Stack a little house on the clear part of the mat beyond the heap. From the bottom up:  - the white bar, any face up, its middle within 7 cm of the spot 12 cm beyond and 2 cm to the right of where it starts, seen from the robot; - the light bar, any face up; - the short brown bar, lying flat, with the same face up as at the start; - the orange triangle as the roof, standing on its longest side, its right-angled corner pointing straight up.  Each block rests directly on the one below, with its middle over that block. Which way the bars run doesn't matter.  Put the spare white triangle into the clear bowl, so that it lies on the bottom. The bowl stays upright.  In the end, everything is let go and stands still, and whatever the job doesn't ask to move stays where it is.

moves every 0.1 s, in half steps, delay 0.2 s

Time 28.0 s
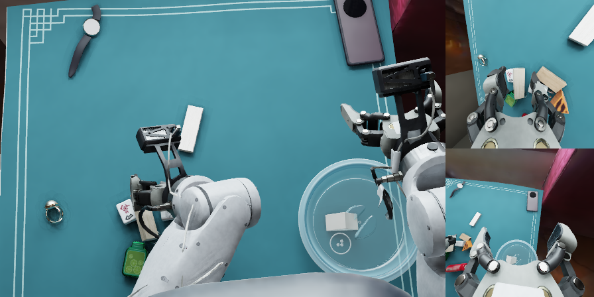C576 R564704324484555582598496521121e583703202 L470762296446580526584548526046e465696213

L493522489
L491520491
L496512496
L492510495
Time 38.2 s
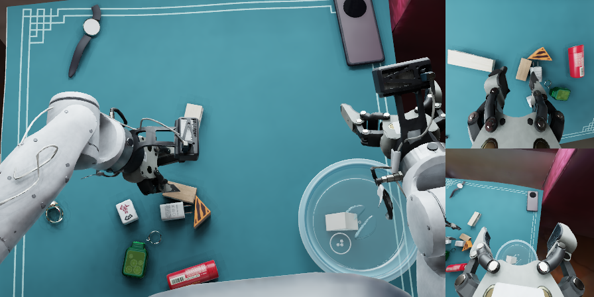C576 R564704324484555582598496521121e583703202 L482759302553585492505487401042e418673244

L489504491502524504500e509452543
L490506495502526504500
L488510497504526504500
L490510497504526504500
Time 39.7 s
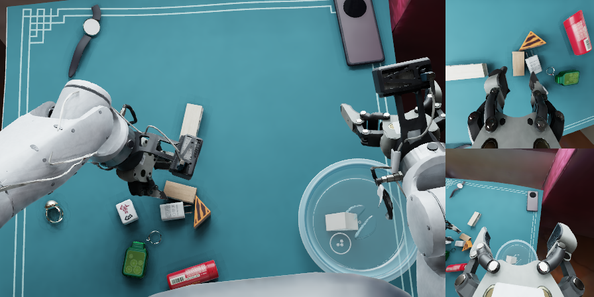C576 R564704324484555582598496521121e583703202 L479763299546586479476490403042e424661256

L500516500e519492511
L496514502
L498514504
L502516502
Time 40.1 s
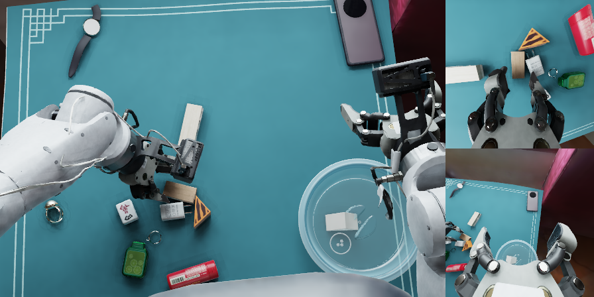C576 R564704324484555582598496521121e583703202 L479767299547586479476489404042e428661257

L500516500
L500516500e520498507
L500516500e522498508
L496512502
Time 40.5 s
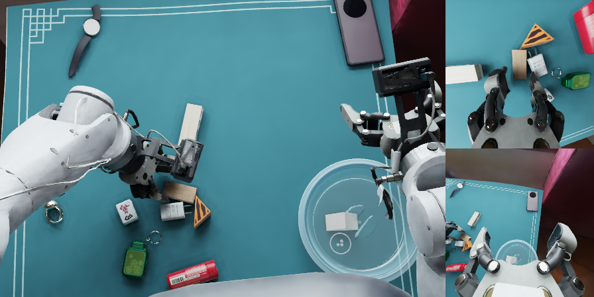C576 R564704324484555582598496521121e583703202 L479769299547586479476489403042e431662258

L500504504
hold
hold
hold
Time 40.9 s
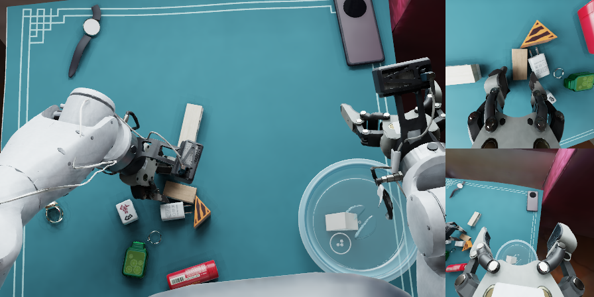C576 R564704324484555582598496521121e583703202 L479771299546586479476489403042e433662258

L502500500500500500460
L502500500500500500460
L502500500500500500472
L500500500500500500474
L500500500500500500474
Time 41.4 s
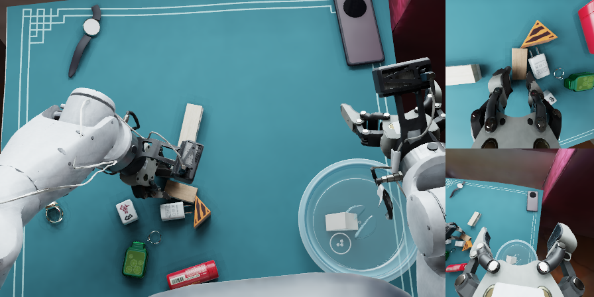C576 R564704324484555582598496521121e583703202 L479771299546586479476490403028e433662258

L500500500500500500474
L500492500
L500484500
L502470504
L502460504
L502472504
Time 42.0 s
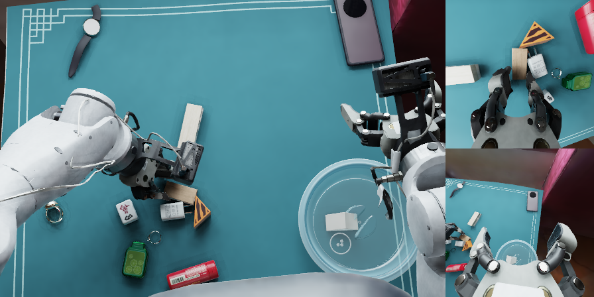C576 R564704324484555582598496521121e583703202 L479770299546586479476489404028e431661259

L500488504e497482508
L500496500e504488506
L498498502
hold
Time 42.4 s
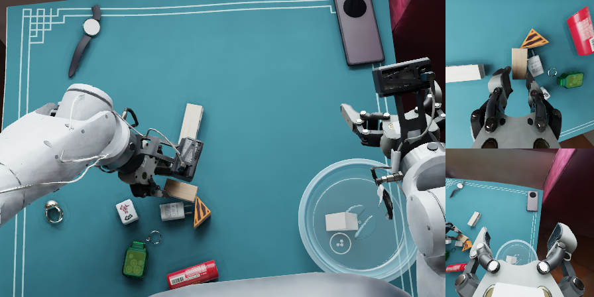C576 R564704324484555582598496521121e583703202 L479765299547586479476489403028e428657259

L500498504
L500498504
L500498504
L500498504
L500498504
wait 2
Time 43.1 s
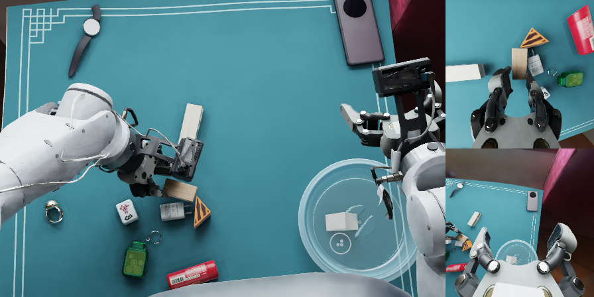C576 R564704324484555582598496521121e583703202 L479765299546586479476489403028e428656260

hold
L502490502500484500490
L502478504502468500490
L503468510500464498490
L509462515500464498490
L514468527502462500490
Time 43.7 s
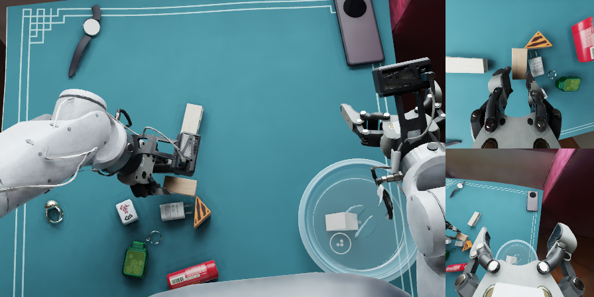C576 R564704324484555582598496521121e583703202 L479763300548587487491490401028e422654259

L516474533500464500490
L515484537500464500490
L515490539500464500490
L516496533500464498490
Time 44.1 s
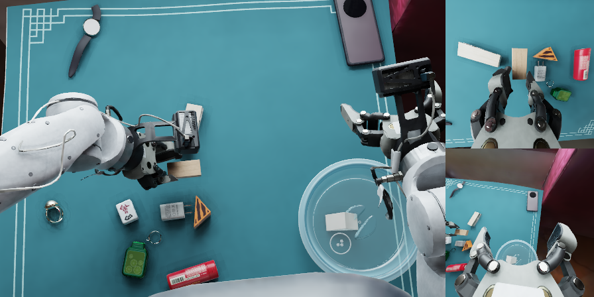C576 R564704324484555582598496521121e583703202 L481758306549587501518491402028e417652257

L514500529500464498490
L513502521500464500490
L511502521500464500490
L513502515498464500490
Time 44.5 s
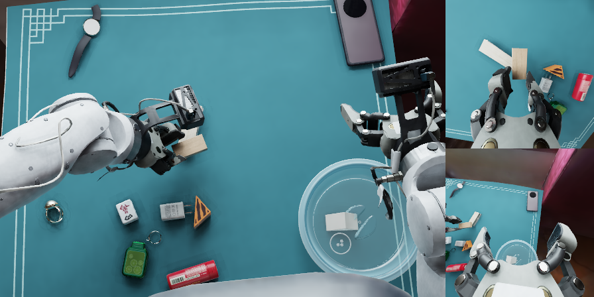C576 R564704324484555582598496521121e583703202 L484757314547587516544492411028e416653256

L511502515498464500490
L513502513500464498490
L511502511500464498490
L512504507498464498490
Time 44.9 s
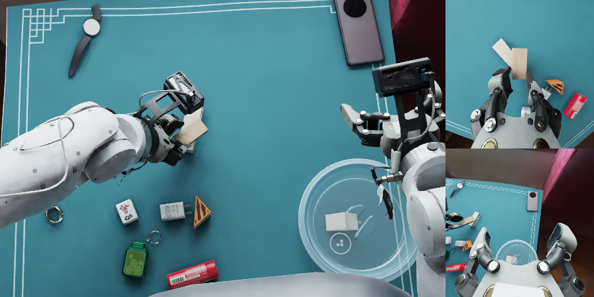C576 R564704324484555582598496521121e583703202 L485757319540587528567493426027e417655255

L512504507498464500490
L512506505498464500490e511532487
L512508505500466498490e513536487
L510514501500464498490
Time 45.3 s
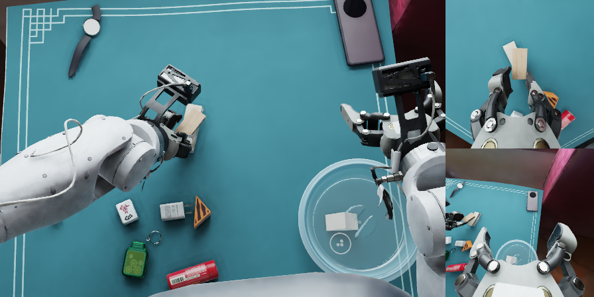C576 R564704324484555582598496521121e583703202 L486757322530587539585494447027e418658254

L508516497500464498490
L508516495498466498490
L506516494498468498490
L506510496500480498490
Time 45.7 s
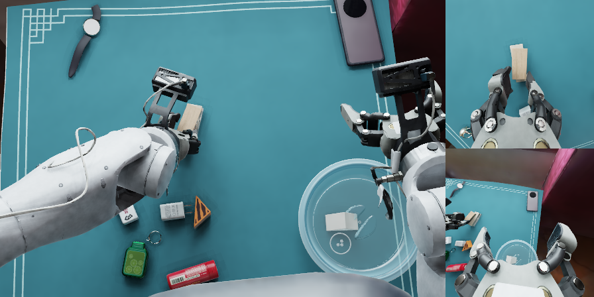C576 R564704324484555582598496521121e583703202 L487759324520587546595495468027e420664252

L504512494498494498490
L500514498
L502516498
L504512496
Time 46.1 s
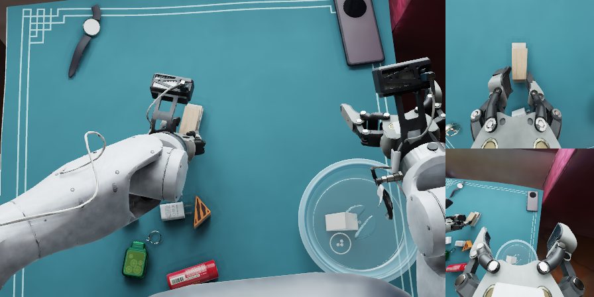C576 R564704324484555582598496521121e583703202 L487762323514587548598494483027e423668251

L502506496
L502502498
hold
hold
